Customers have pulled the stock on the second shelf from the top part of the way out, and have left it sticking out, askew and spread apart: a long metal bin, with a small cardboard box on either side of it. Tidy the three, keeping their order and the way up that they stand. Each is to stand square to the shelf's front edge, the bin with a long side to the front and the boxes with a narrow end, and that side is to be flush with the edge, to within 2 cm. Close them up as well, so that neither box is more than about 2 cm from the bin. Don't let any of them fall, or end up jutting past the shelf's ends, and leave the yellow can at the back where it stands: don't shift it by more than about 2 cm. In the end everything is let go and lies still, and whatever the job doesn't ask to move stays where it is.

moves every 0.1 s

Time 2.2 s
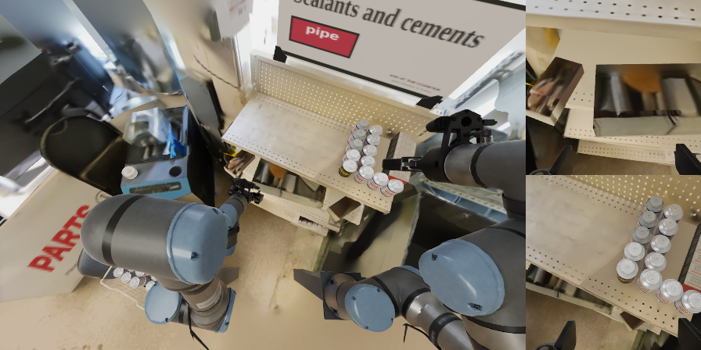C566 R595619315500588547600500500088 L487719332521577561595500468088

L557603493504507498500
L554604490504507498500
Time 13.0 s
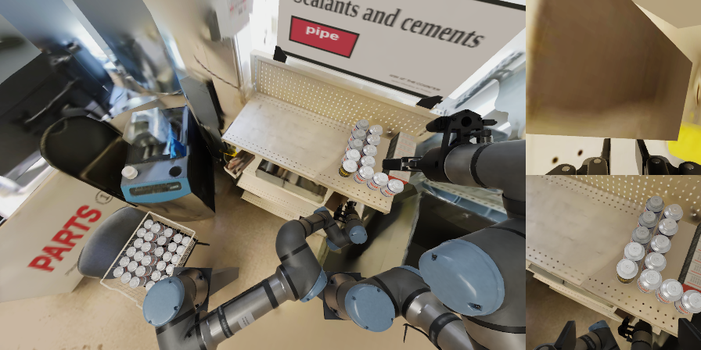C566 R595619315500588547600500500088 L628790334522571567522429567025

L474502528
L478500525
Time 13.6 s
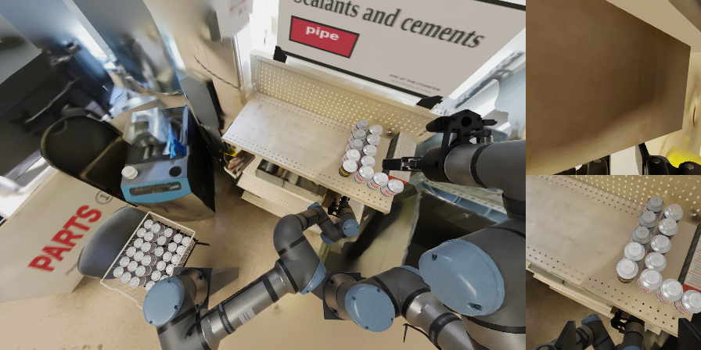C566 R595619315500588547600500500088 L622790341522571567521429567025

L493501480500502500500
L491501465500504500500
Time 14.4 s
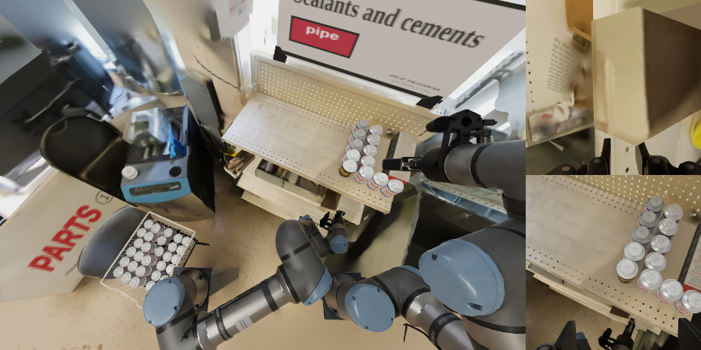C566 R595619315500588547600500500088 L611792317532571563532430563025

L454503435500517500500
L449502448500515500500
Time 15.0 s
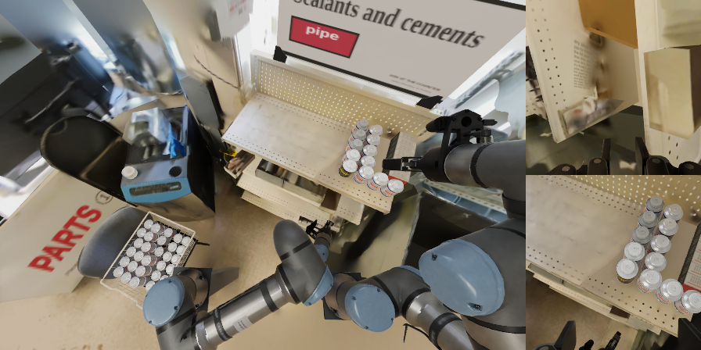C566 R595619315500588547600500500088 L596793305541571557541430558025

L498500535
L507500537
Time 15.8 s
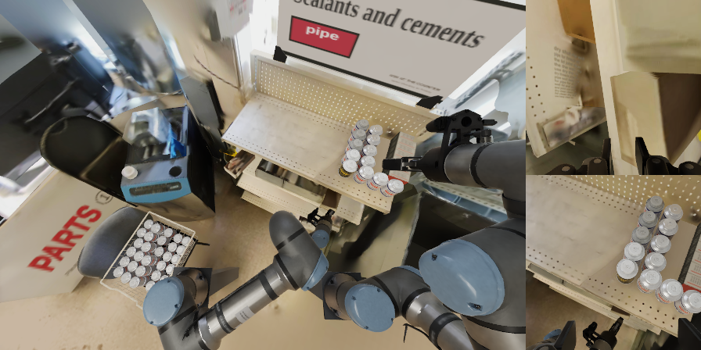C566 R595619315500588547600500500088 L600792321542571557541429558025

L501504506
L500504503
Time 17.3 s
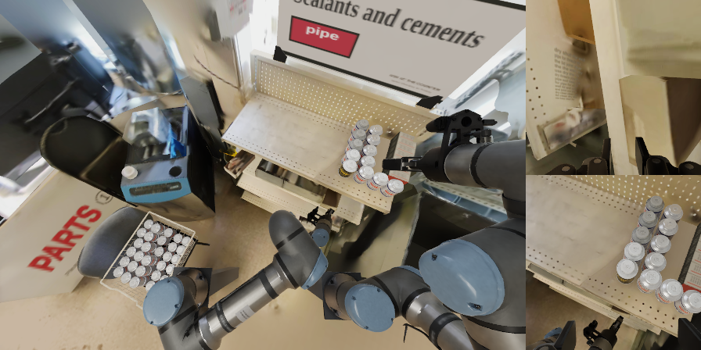C566 R595619315500588547600500500088 L600793322541571557541430558025

L501498501
L501498501
L501498501
L501498501
L501498500
L501498500
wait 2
L498497496
L494495492
L481489481500499500500
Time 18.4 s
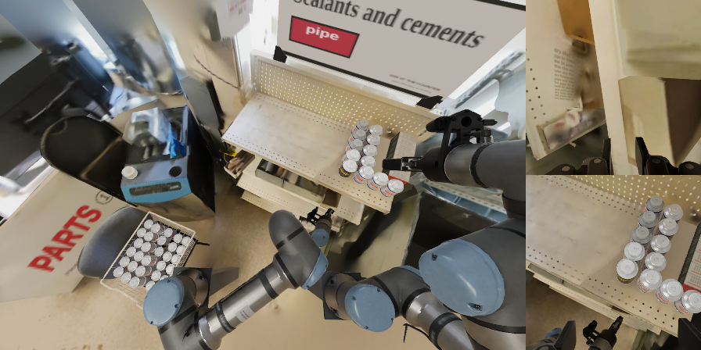C566 R595619315500588547600500500088 L599792321541571557541430558025

L470484471
L449478469500497500500
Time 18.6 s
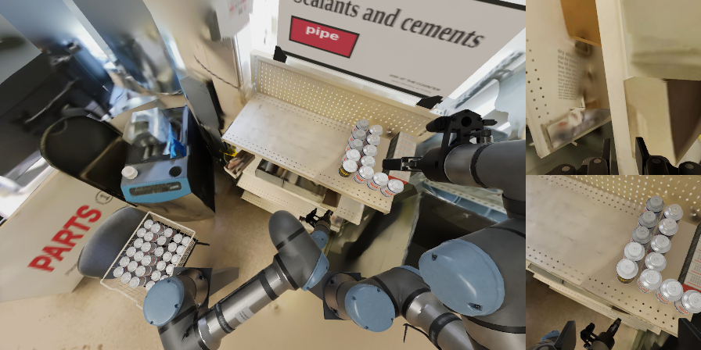C566 R595619315500588547600500500088 L596791318541571557541430558025

L431474469500496500500
L414475485500496500500
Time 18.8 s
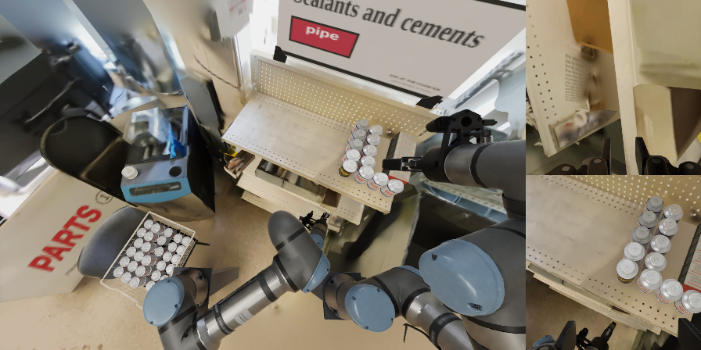C566 R595619315500588547600500500088 L589788314540571558540430559025

L402477501500496500500
L395480517500496500500
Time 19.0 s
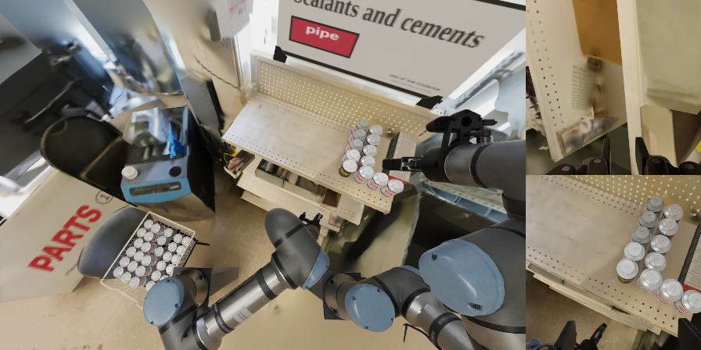C566 R595619315500588547600500500088 L577785314539571558539430559025

L392483528500496500500
L390484535500496500500
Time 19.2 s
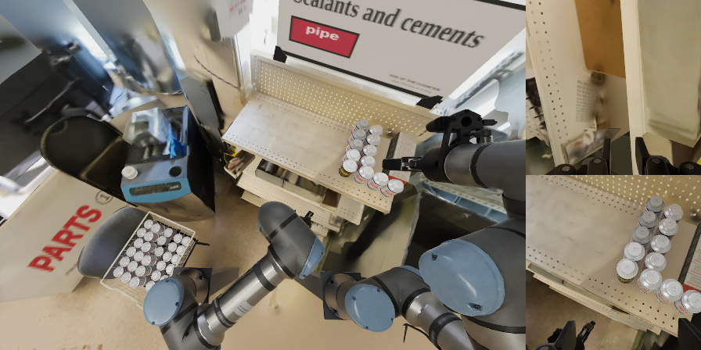C566 R595619315500588547600500500088 L564783317538571559538430560025

L390485539500497500500
L390486540500497500500
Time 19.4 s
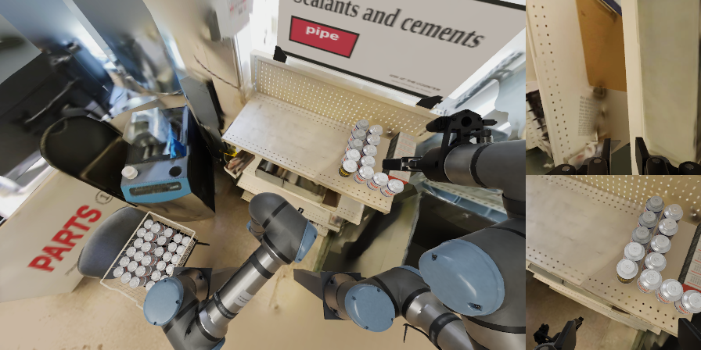C566 R595619315500588547600500500088 L551781322537571560537430560025

L390486541501497500500
L390487541501497500500
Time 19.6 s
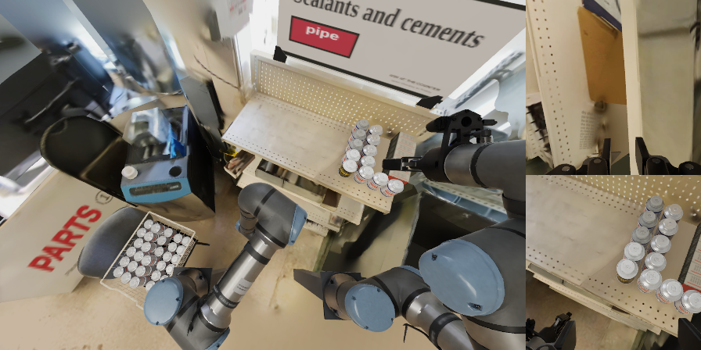C566 R595619315500588547600500500088 L538779327537571560536429561025

L389487541500497500500
L389489540500496500500
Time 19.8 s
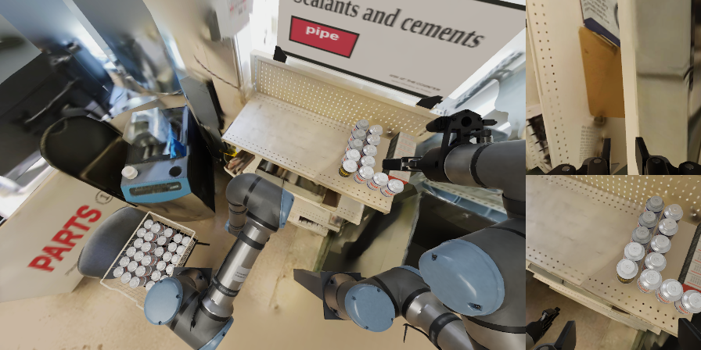C566 R595619315500588547600500500088 L525778332536571561536429561025

L389489540500496500500
L389489539500496500500
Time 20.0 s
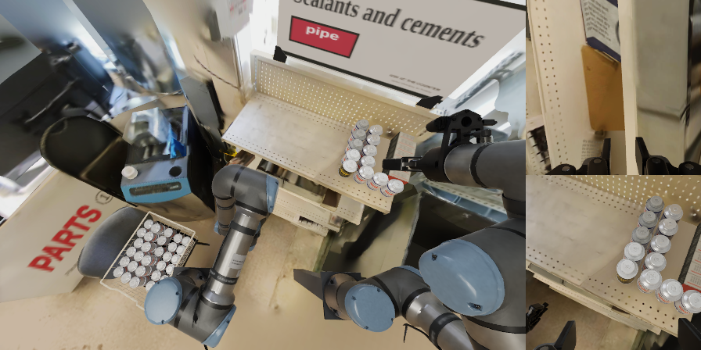C566 R595619315500588547600500500088 L511776337535570562535429561025

L389489539500496500500
L389489539500497500500
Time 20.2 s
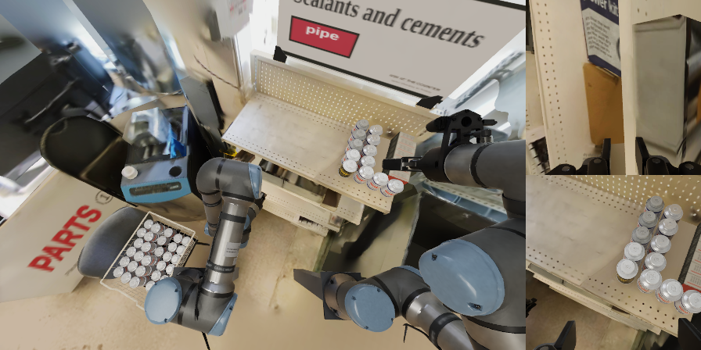C566 R595619315500588547600500500088 L498775342534570562534429562025

L389489540499497500500
L391489540500497500500
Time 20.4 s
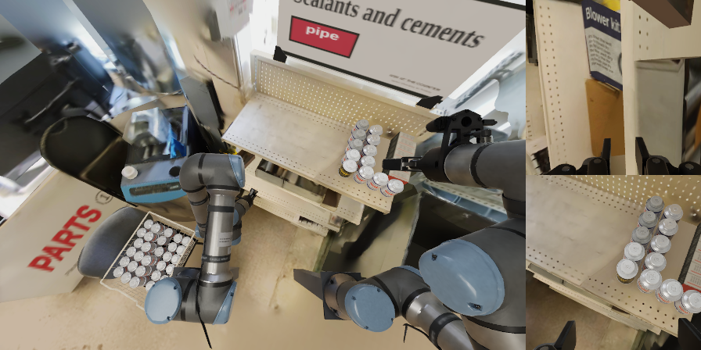C566 R595619315500588547600500500088 L485773347533571563533429562025

L392488540500497500500
L402489536500497500500
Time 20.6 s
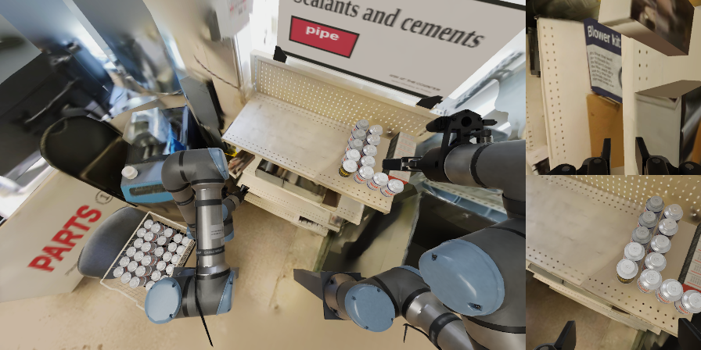C566 R595619315500588547600500500088 L472772352532571563532429563025

L411490532
L431493525
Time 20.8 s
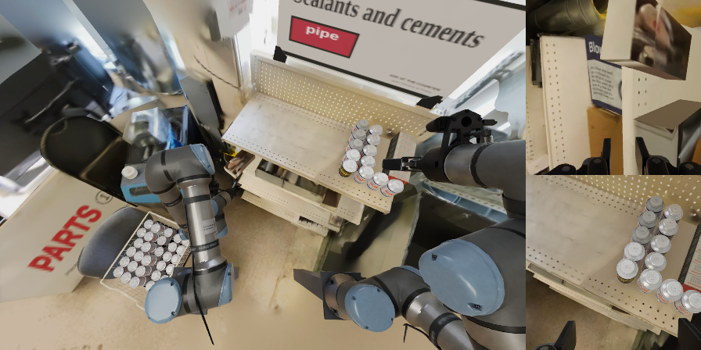C566 R595619315500588547600500500088 L461771356532571563532429563025

L448495518500498500500
L467497511
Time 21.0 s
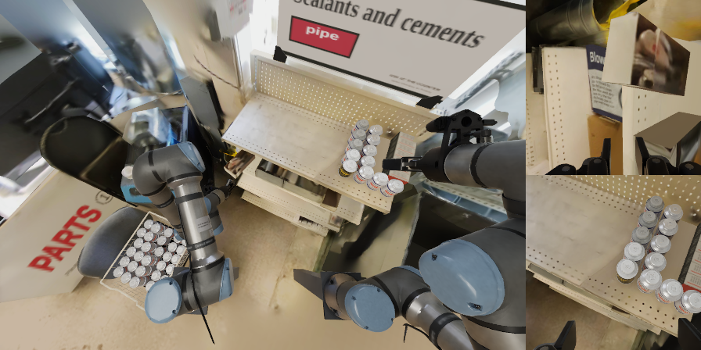C566 R595619315500588547600500500088 L454770358531571564531429563025

L480498507
L490499504
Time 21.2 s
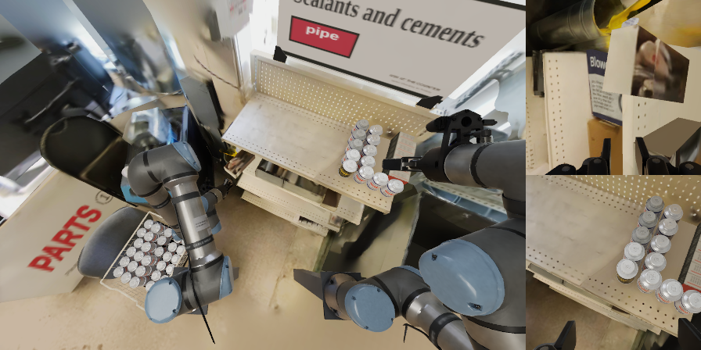C566 R595619315500588547600500500088 L451770359531571564531429563025

L495500502
L498500501
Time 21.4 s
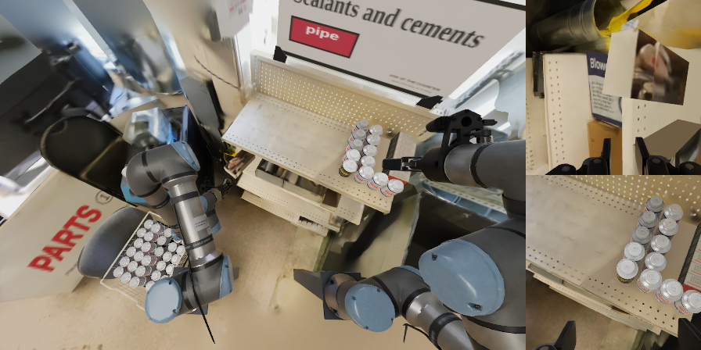C566 R595619315500588547600500500088 L450770360531571564531429563025

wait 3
L496503504
L493505508499502500500
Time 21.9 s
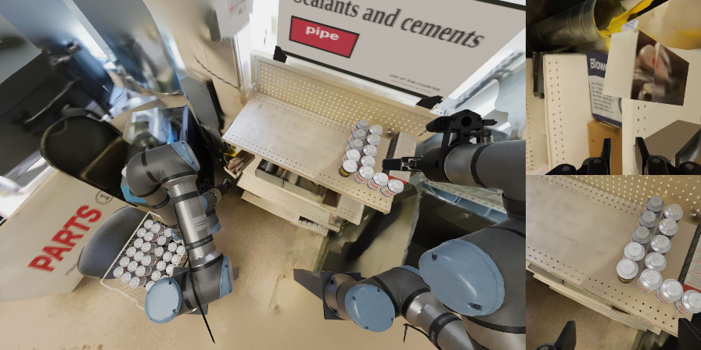C566 R595619315500588547600500500088 L450770360531571564531429564025

L483510519499504500500
L474515529500506500500
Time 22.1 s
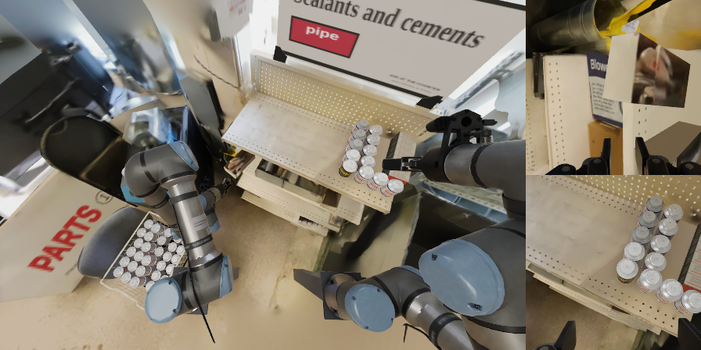C566 R595619315500588547600500500088 L448771362531571563532429563025

L462522542500508500500
L452528553500510500500
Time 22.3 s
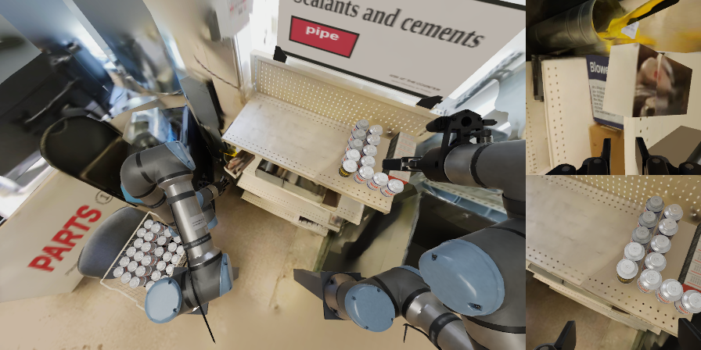C566 R595619315500588547600500500088 L444773366533571562534429562025

L446532560500511500500
L441534565500512500500
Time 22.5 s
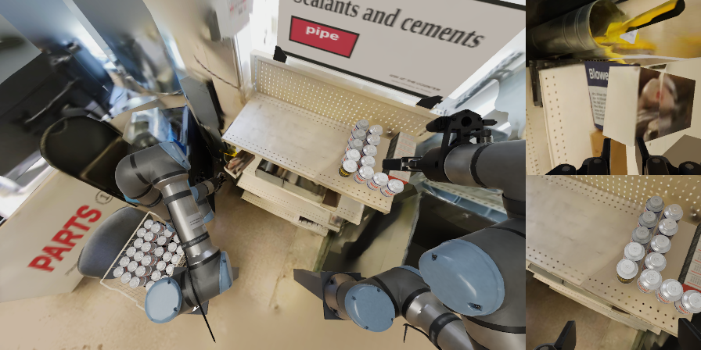C566 R595619315500588547600500500088 L438777374536571561537429561025

L445535568500512500500
L450536570500511500500
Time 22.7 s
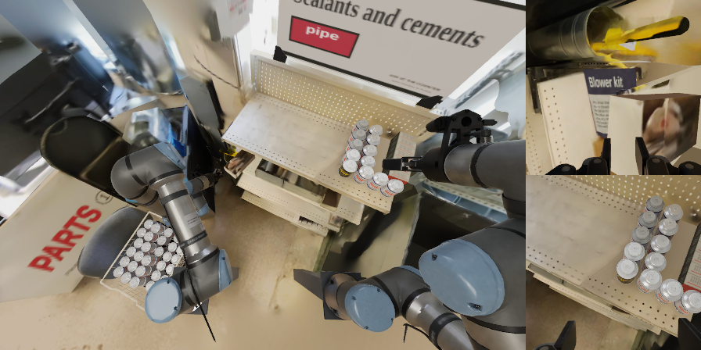C566 R595619315500588547600500500088 L431781382539571559540429559025

L473531570500509499500
L495526569500507499500
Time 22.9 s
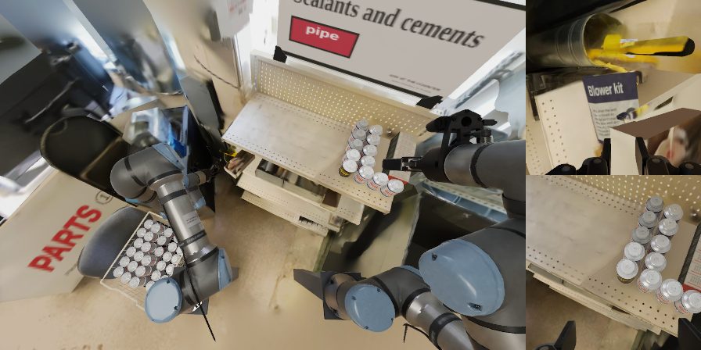C566 R595619315500588547600500500088 L426785390541571557542429557025

L517521565499504499500
L534517561
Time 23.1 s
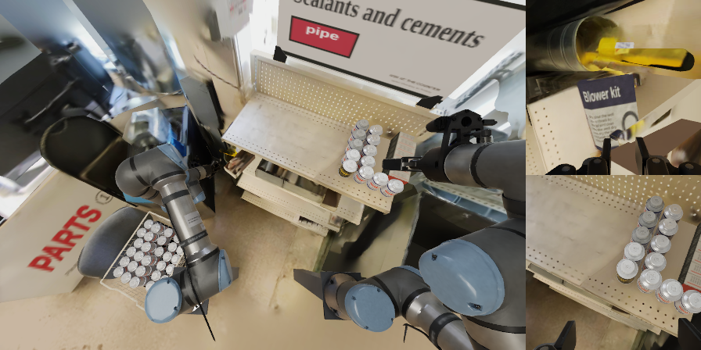C566 R595619315500588547600500500088 L427787399543570557543429556025

L544513548499500500500
L550511536499498500500
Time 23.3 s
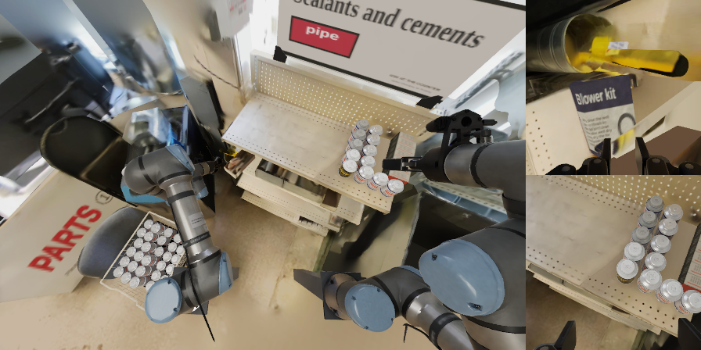C566 R595619315500588547600500500088 L432788405543571556543429556025

L550508518499495500500
L547506504500493500500
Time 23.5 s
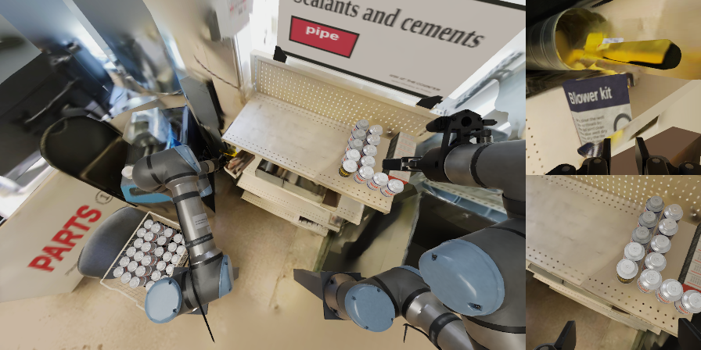C566 R595619315500588547600500500088 L437789408542571557542429557025

L545504493500492500500
L543503486500492500500
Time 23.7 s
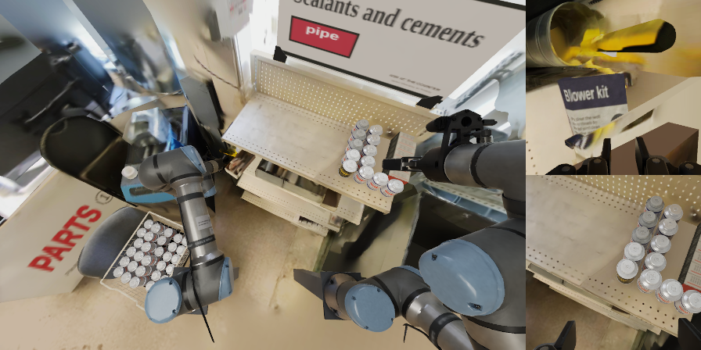C566 R595619315500588547600500500088 L443789409540571558540429558025

L543503483500494500500
L543503482500496500500
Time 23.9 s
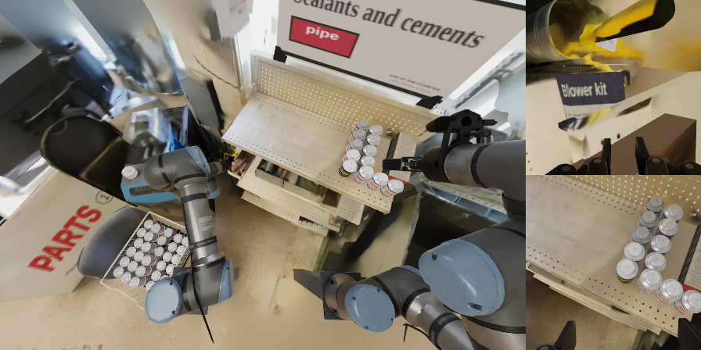C566 R595619315500588547600500500088 L448789407538571559539429559025

L541503483
L541504483
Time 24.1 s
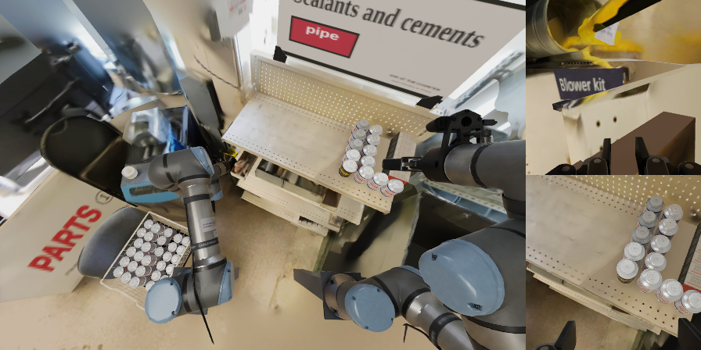C566 R595619315500588547600500500088 L453789405538570560538429559025

L536504485
L532504486
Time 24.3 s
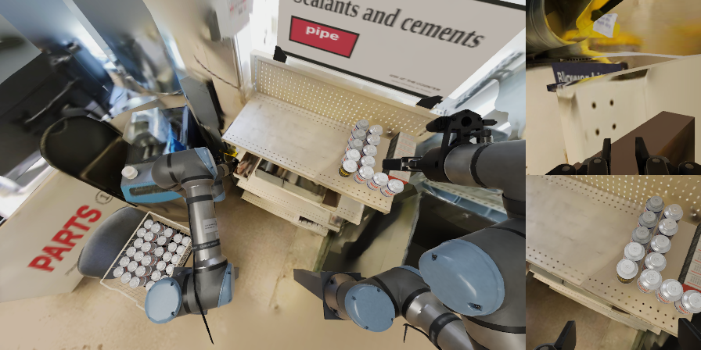C566 R595619315500588547600500500088 L457789404538570560538429559025

L526503488
L522503490
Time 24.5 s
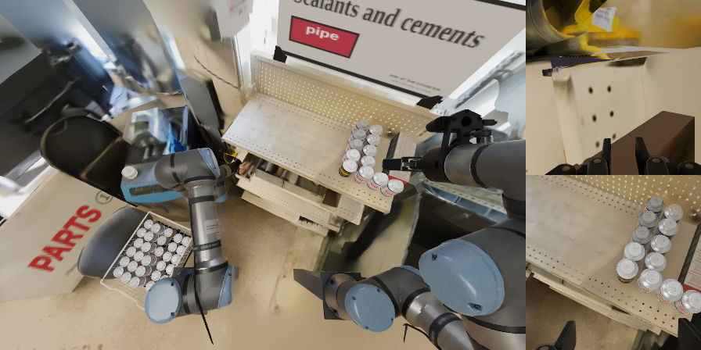C566 R595619315500588547600500500088 L460789403538570560538429559025

L511503490
L501503489
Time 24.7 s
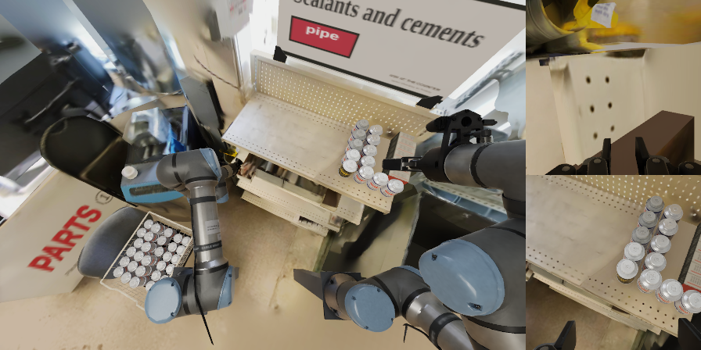C566 R595619315500588547600500500088 L462789402538570560538429559025

L487504478499498500500
L476505468
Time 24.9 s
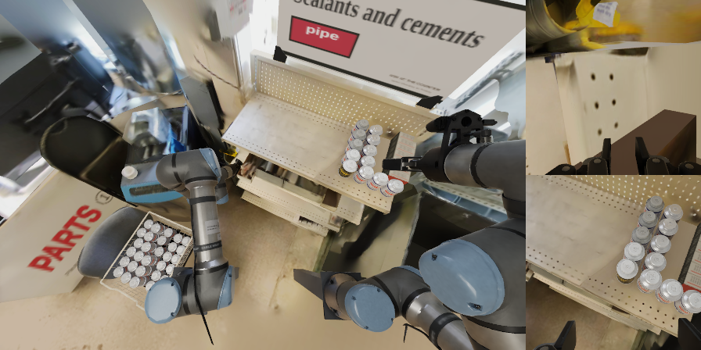C566 R595619315500588547600500500088 L461790400537571560538429560025

L469506452499495500500
L465507440499494500500
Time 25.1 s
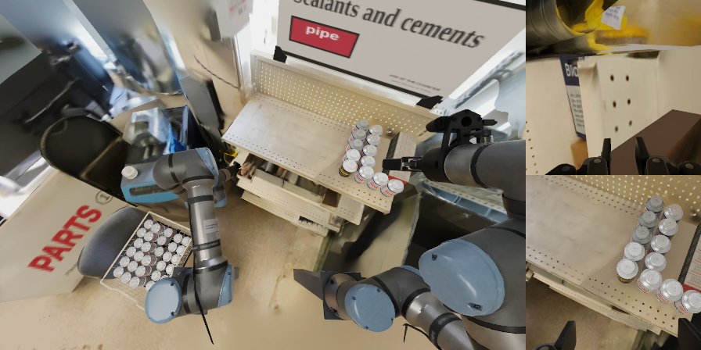C566 R595619315500588547600500500088 L457790395536571561537429560025

L464507431500492500500
L465508425500492500500
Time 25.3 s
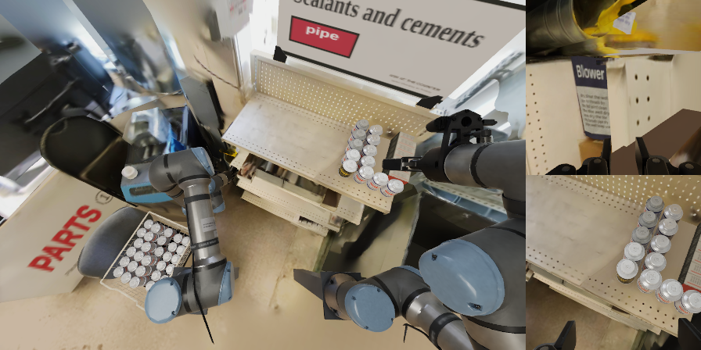C566 R595619315500588547600500500088 L453791387534571562535429562025

L481507427500493500500
L498506431500494500500
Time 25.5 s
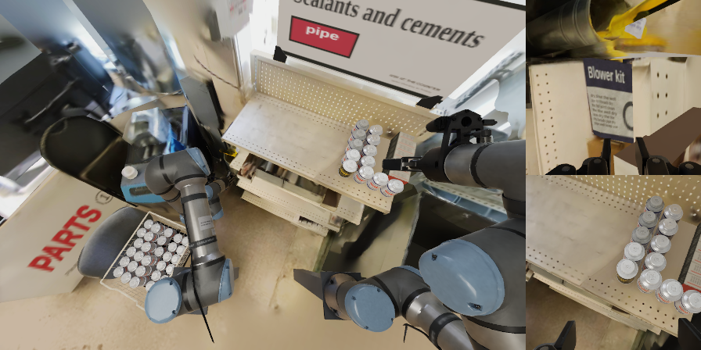C566 R595619315500588547600500500088 L450791378532571563533429562025

L518505444499496499500
L533504456499497499500
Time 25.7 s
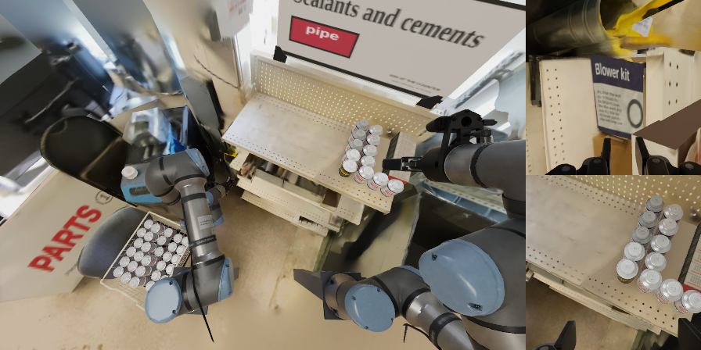C566 R595619315500588547600500500088 L451792371531571564532429563025

L539503478
L540502496
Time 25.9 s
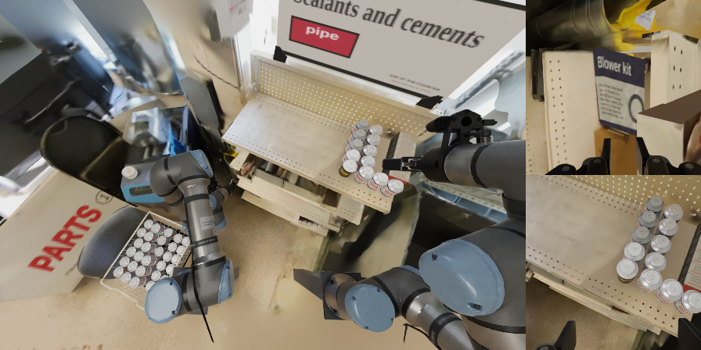C566 R595619315500588547600500500088 L456792368531571564531429564025

L535502512
L530502523
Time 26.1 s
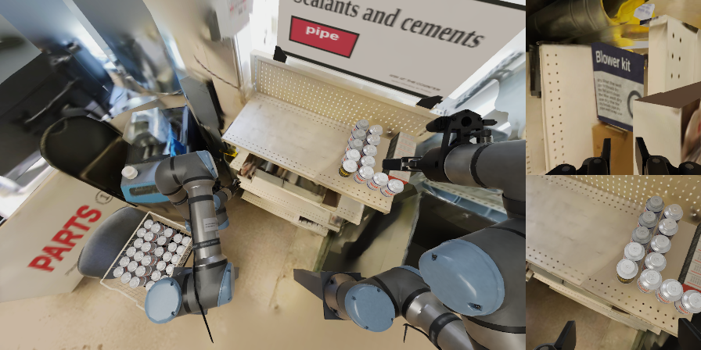C566 R595619315500588547600500500088 L460792369531571563531429564025

L525501530
L522500534
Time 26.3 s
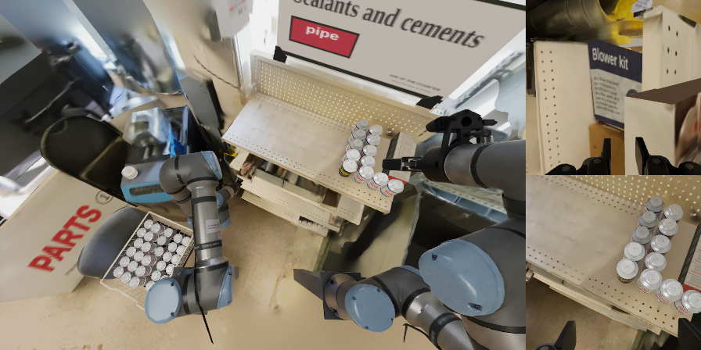C566 R595619315500588547600500500088 L463793372531571563530429564025

L520500535
L519500535
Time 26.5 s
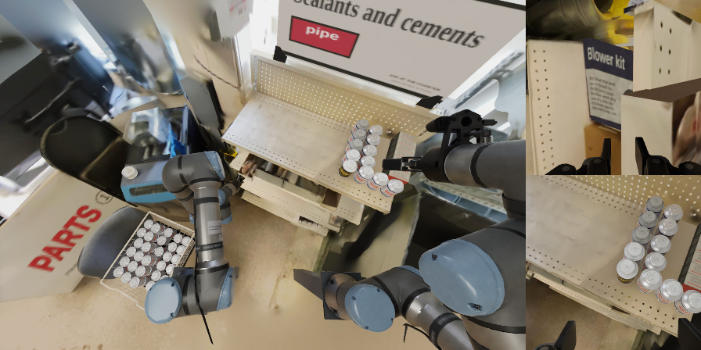C566 R595619315500588547600500500088 L465793376531571563530429564025

L517500532
L514500528
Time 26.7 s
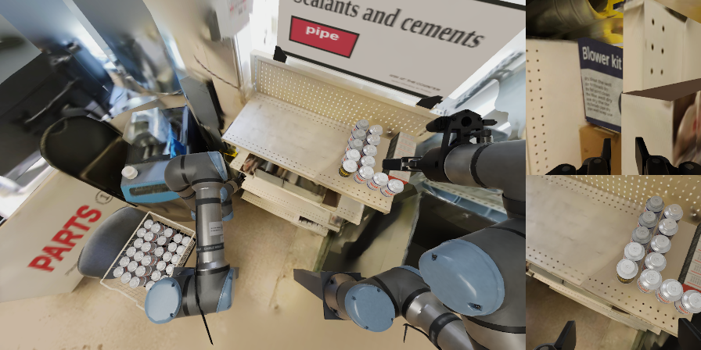C566 R595619315500588547600500500088 L467793380531571563530429564025

L510500520
L507500513
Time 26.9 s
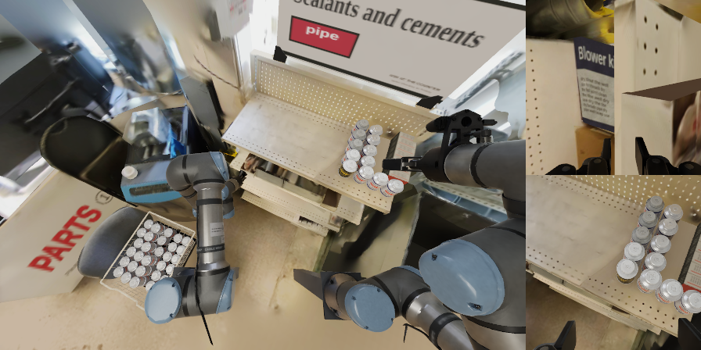C566 R595619315500588547600500500088 L469793383531571563530429564025

L504500507
L502500503
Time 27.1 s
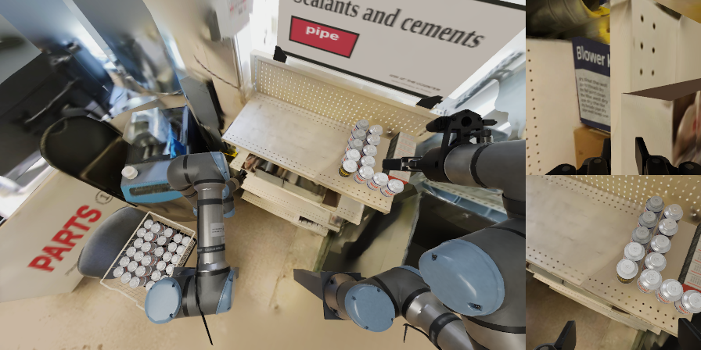C566 R595619315500588547600500500088 L469793384531571563530429564025

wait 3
L500496496
L499493491
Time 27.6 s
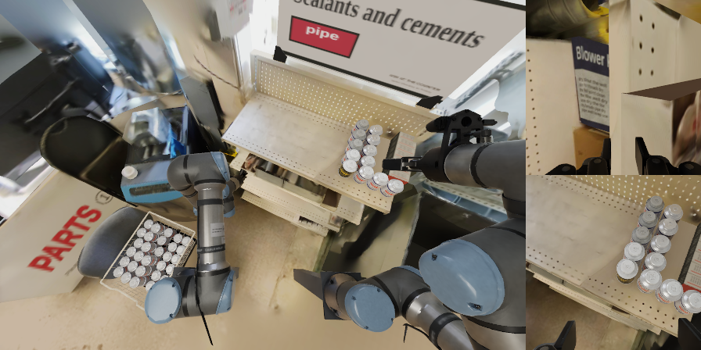C566 R595619315500588547600500500088 L469792384531571563530430564025

L496482477500500500540
L493473465500500500540
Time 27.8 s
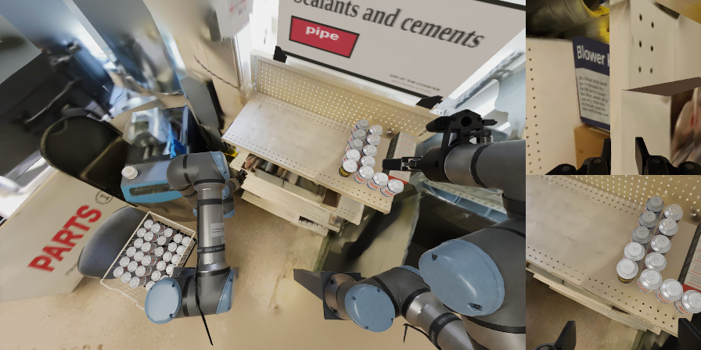C566 R595619315500588547600500500088 L469791382531571563530430564025

L490461449500500500540
L487452437500500500540
